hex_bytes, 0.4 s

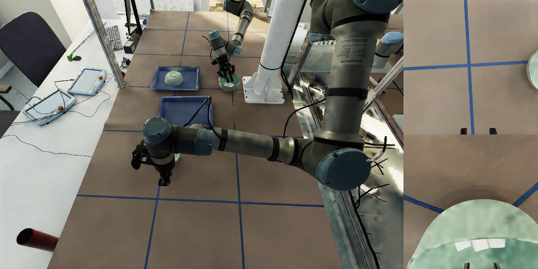R 191 925 1129, 37 74 -57, 86 -4 51, 30. L -132 750 340, -3 100 0, 9 0 100, 29. Camera 999, 0 81 59, 100 0 0

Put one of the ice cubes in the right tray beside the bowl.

8087FE80C8088047FAA8A800800800800800800A97
